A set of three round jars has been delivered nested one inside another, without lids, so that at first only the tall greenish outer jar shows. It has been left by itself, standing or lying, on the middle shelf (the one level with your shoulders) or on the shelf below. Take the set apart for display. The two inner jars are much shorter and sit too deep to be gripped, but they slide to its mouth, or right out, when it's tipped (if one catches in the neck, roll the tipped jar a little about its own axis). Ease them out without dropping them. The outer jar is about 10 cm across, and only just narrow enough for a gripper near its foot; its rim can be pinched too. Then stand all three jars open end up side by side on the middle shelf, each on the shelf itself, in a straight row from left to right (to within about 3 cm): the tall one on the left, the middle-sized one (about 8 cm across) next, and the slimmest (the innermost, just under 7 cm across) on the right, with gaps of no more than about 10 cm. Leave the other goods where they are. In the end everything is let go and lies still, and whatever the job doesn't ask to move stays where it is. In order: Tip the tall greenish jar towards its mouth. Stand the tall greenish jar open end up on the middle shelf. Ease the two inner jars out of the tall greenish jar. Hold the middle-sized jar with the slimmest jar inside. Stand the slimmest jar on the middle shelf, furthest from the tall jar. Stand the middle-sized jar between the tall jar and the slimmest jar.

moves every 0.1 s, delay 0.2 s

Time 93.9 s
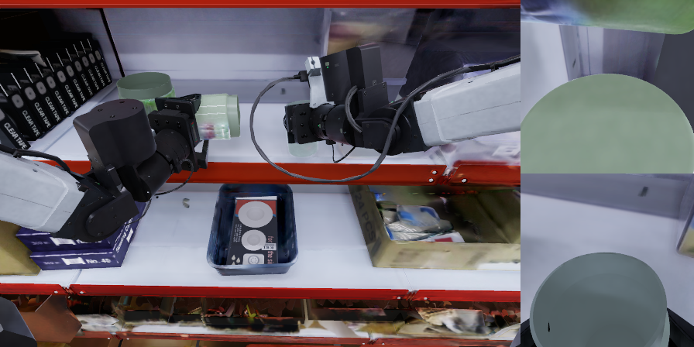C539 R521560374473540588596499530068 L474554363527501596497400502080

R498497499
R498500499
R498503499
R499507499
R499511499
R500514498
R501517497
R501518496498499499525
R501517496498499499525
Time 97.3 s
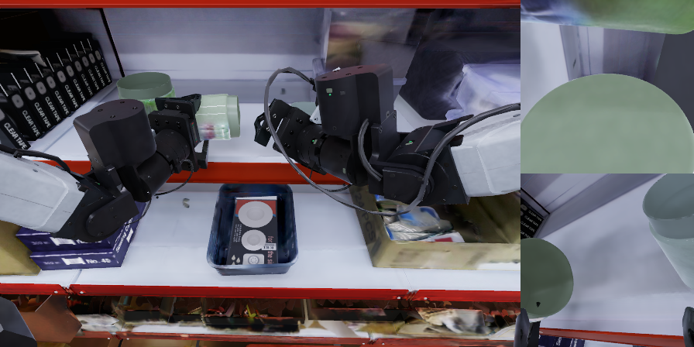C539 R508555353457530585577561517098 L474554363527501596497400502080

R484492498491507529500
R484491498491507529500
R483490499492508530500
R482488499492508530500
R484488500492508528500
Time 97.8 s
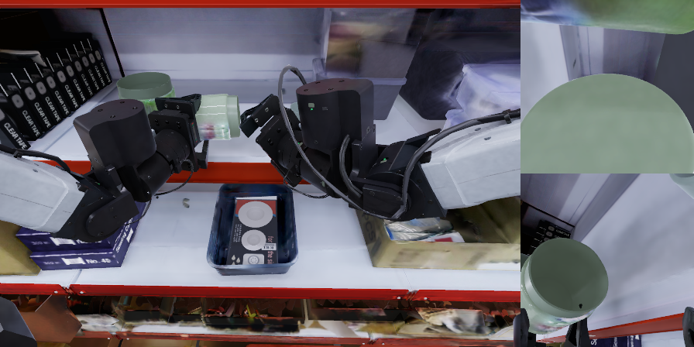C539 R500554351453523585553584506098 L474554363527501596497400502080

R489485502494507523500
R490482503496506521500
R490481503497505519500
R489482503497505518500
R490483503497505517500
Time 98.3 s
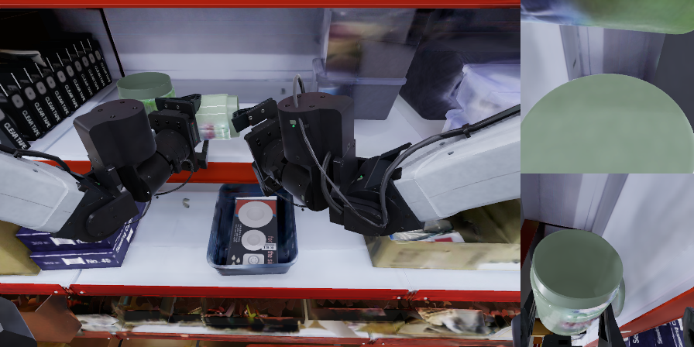C539 R495554349452519586530595496098 L474554363527501596497400502080

R493483503499504514500
R493484503499504514500
R492484503498504514500
R492486502498503512500
R495484503500503510500
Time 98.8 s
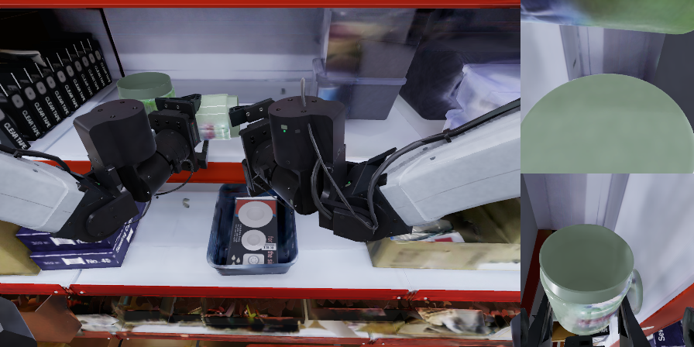C539 R492553349452515587516598491098 L474554363527501596497400502080

R497484504501503508500
R497485504501502506500
R497487504501502505500
R497486503501502504500
R498489502501502503500
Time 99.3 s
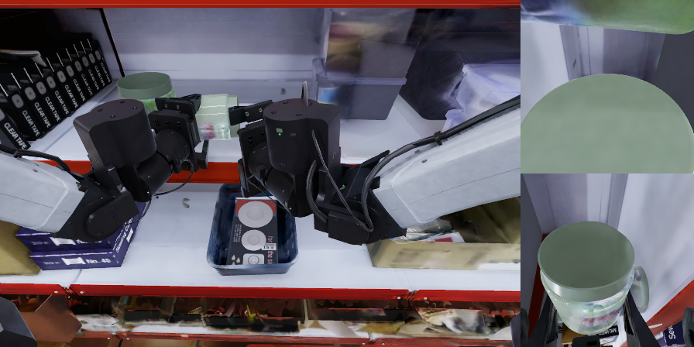C539 R491553349453513587509599490098 L474554363527501596497400502080

R499493501
R500497501
hold
hold
hold
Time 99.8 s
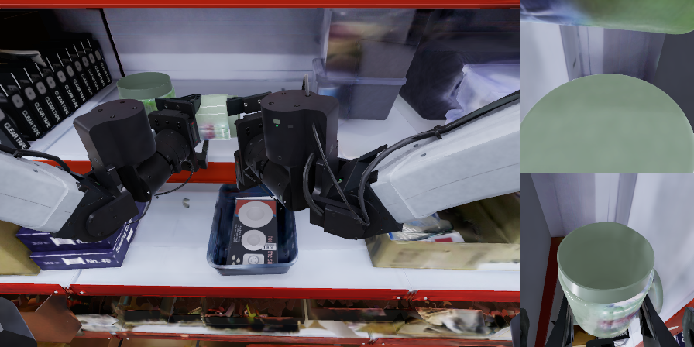C539 R490550350454511588506599491098 L474554363527501596497400502080

hold
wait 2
R496501507
R492502513
R487504522500500501500
R484506529
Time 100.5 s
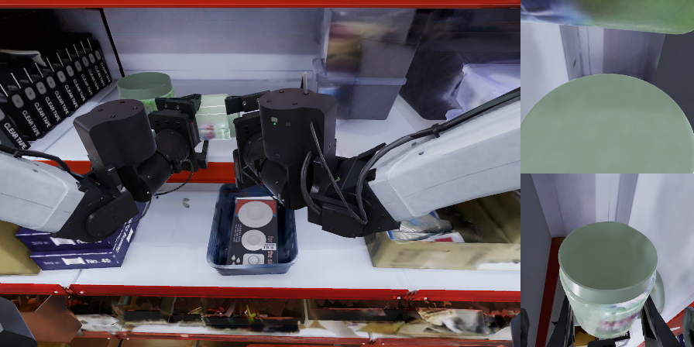C539 R489549350454511588506599491098 L474554363527501596497400502080

R486505532
R486503531
R489501524
R491501520
R496502512
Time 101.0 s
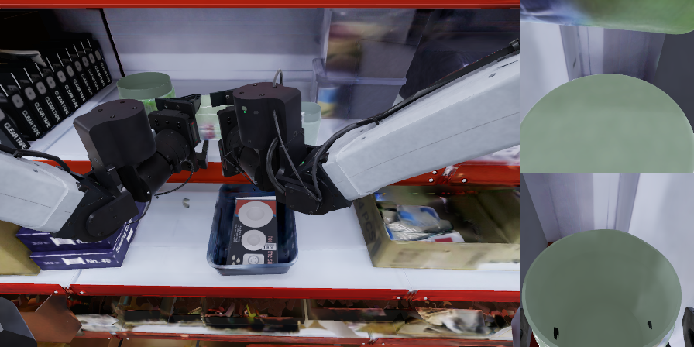C539 R483551361456511589505599490098 L474554363527501596497400502080

R499503507
R500503504500498499460
R501503504500498499460
R501501504500498499460
R501501504500498499460
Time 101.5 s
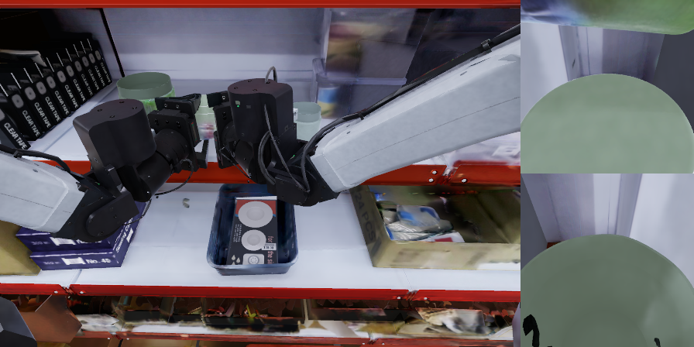C539 R481551363455511589504599490083 L474554363527500596496400501080

R501501504500499499460
R502501504
R502501503
R502501503 L501500500500501500519
R503500503 L501500500500501500519
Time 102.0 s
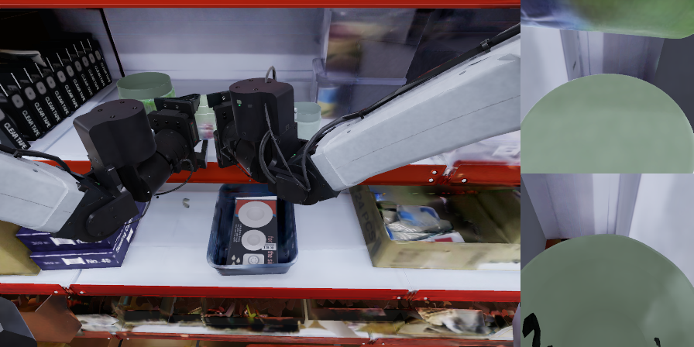C539 R480552364453511587505599490082 L473554363526501597497400502080

R503500503 L502500499500501500516
R499499498 L501499500
R497498496 L501500500
R496499496
R497499497
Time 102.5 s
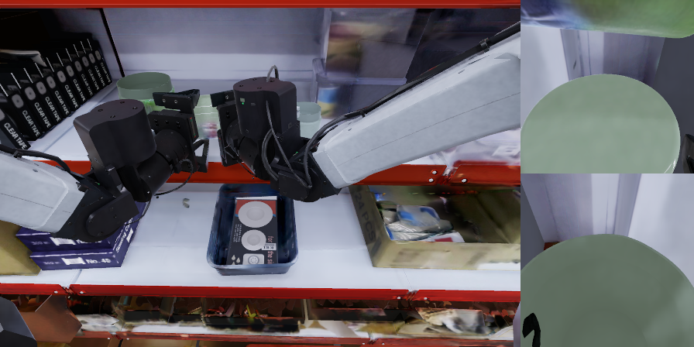C539 R482552365454512588506599490082 L474554363526501597497400502098

R498499498
R499499498 L498499494
R499499498 L497498489
R499499498 L493497478
L490492469
R500500501501499497490 L486490462502499498500
R501500502502499494490 L483490460502498498500
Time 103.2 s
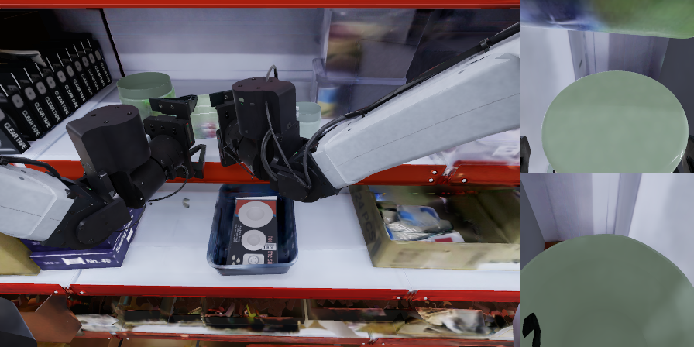C539 R481552365454511588506599490082 L472555357528503596498400504098

R501500502502498494490 L485492472502497498500
R501499503504497488490 L480491475503497498500
R501499504506495483490 L475495475501497499500
R500497503506495485490 L479493479502498499500
R501495505507495483490 L483489484503498497500
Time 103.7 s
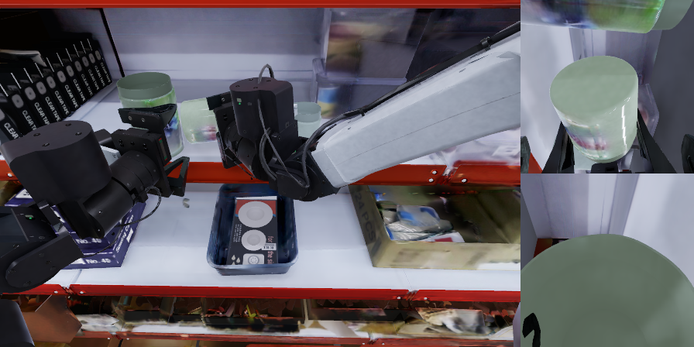C539 R481554365454515587518598492082 L465554344528504596499400504098

R503496507507494480490 L485495487
R504495509509494478490 L489497490
R504494509510493477490 L494496495
R504493508510492476490 L497499498
R504495508510492475490 L497502499
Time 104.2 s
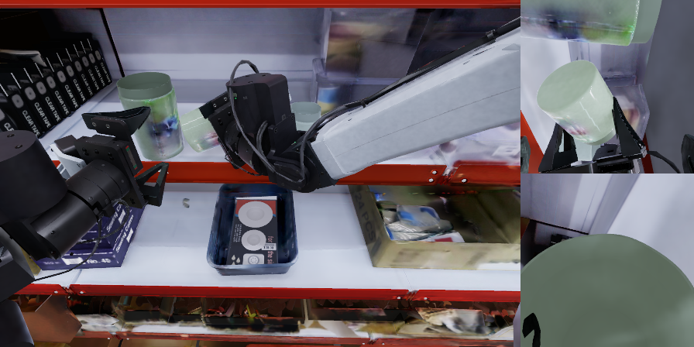C539 R481556366453521586540592499082 L461550339528500596496400501098

R504493508510492475490 L497502499
R503492508510492476490 L498502499
R503492508510492476490 L498501499
R504492509510492475490
R505493509510492475490
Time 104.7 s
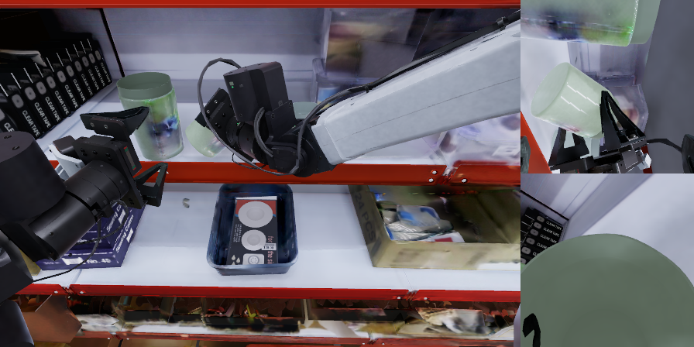C539 R481557368454529584568573512082 L460551339528500596496400501098

R505494510510492475490
R504497509510492475490
R504498509510493475490
R504502510509493474490
R505505511508493474490
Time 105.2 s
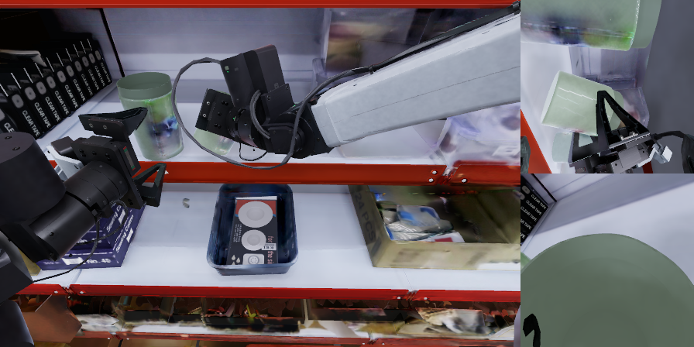C539 R481556370456534583585546526082 L460551339526501596497400501098

R507507512509494473490
R508507512509494474490
R508506511508495477490
R508505511507497481490
R507502510505499488490
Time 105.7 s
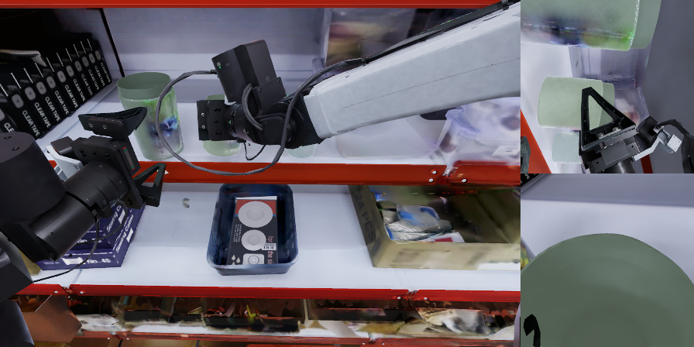C539 R481559371460540582591511539082 L459551339526500596497400501098

R507501508503500493490
R507501507501501496490
R507501507
R507500507
R507500507
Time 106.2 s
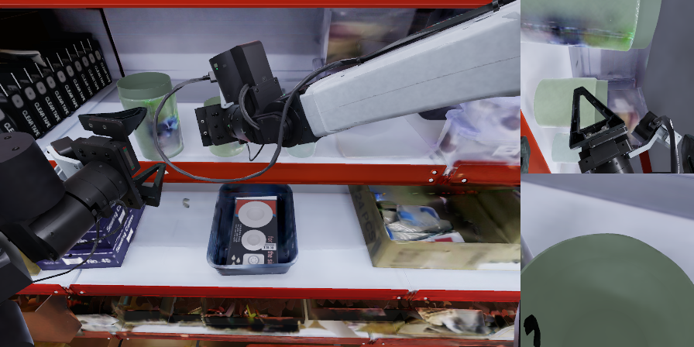C539 R481560372462541583591500542082 L459551339526500596496400501098

R506501506
R503501503
hold
hold
hold
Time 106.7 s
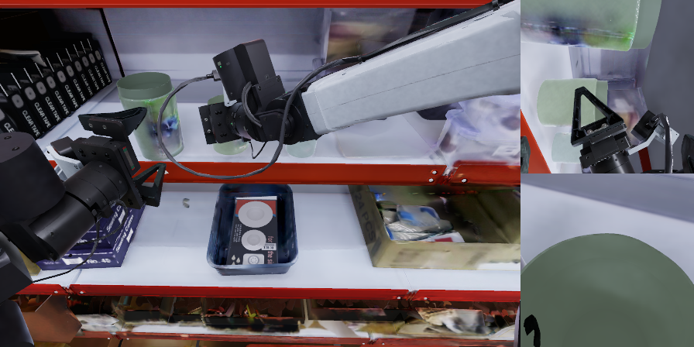C539 R483560373463541583591499540082 L459551339526500596496400502098

hold
R500502500
R500505500
R500509500
R500513500
R501515499
R503517498
R504517497
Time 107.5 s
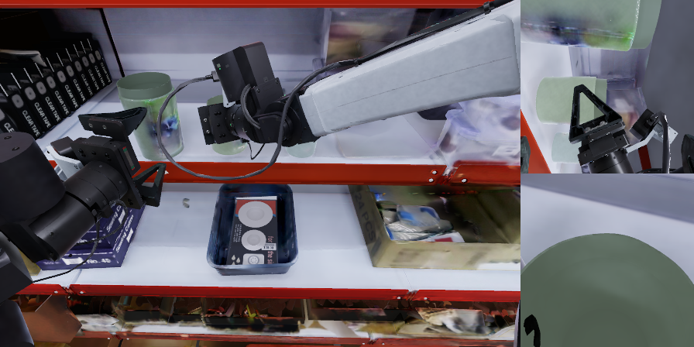C539 R482560374463540584591500540082 L459551339526500596496400502098

R505517496
R505516496498500498517
R505515496498500498517
R504515496498500498515
R505515496
